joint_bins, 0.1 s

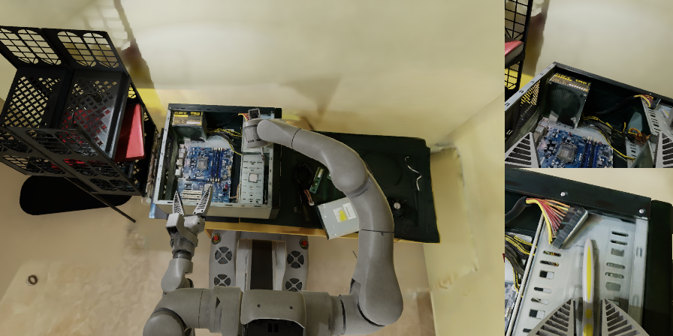R joints 32 -2 -121 -68 162 -28 -56, 624 32 195, 39 -6 -92, 16 -98 14, 25. L joints 142 -18 -9 -168 -16 30 -11, 360 264 282, 94 1 -34, 12 -94 31, 119. Camera 51 58 1377, 35 0 -94, 4 -100 2

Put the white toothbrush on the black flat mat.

130 130 124 129 131 129 131 52 128 128 128 128 128 128 128 252
